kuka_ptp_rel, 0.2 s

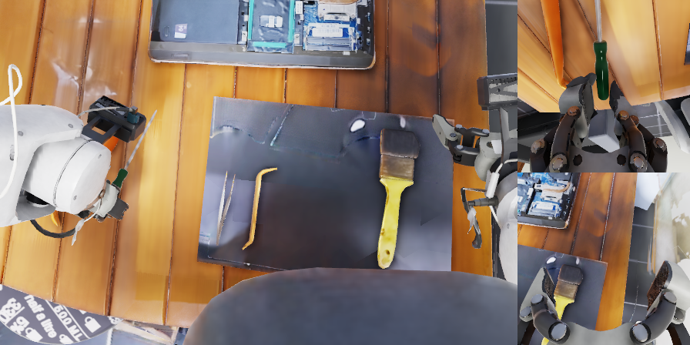R joints -88 -79 92 -127 -78 -3 63, 463 -240 150, 82 12 -56, 16 -99 3, 121. L joints -42 -52 68 -116 -37 20 -33, 323 260 76, 1 2 -100, -39 -92 -2, 15. Camera 171 37 953, 23 1 -97, 6 -100 0

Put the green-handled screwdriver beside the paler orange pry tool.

L: PTP_REL {A1 4.71, A2 -4.81, A3 -8.56, A4 -0.80, A5 -9.15, A6 9.64, A7 3.57}
L: GRIP(0.0)
